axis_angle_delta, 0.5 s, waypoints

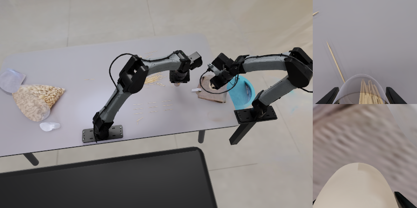R 201 -231 37, 29 14 -95, 49 -87 2, 51. L 237 -22 62, 33 -2 -95, -13 -99 -2, 38. Camera -468 199 1037, 50 -7 -86, -14 -99 0

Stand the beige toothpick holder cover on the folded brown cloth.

right position: -0.2 0.3 -0.5; rotation: 0.76 0.29 0.58 1.6; gripper: 4.0
left position: 0.1 -1.9 -3.0; rotation: -0.03 -0.29 0.96 7.9; gripper: 2.8
